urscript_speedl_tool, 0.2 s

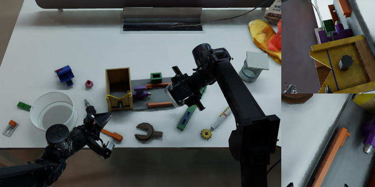R 115 770 440, -55 84 -5, -51 -28 82, 43. L -111 735 351, 67 22 71, -23 97 -7, 25. Camera 852, 0 86 51, 100 0 0

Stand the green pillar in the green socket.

speedl(in_tool([-0.043, -0.054, -0.036, 0.33, -0.48, -0.40]), a=5) # right
rq_move(128) # right
speedl(in_tool([0.000, 0.000, 0.000, 0.00, 0.00, 0.00]), a=5) # left
rq_move(182) # left
